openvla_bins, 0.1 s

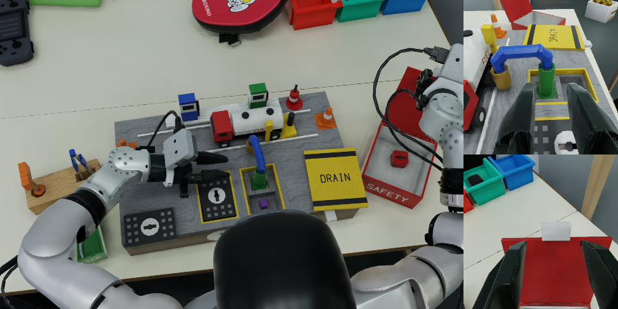R 378 -138 795, 36 -52 78, 91 37 -17, 45. L -16 22 778, 95 0 31, 16 87 -46, 24. Camera 849, 0 -47 -88

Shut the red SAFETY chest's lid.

128 129 128 128 129 129 144 128 128 128 128 128 128 75
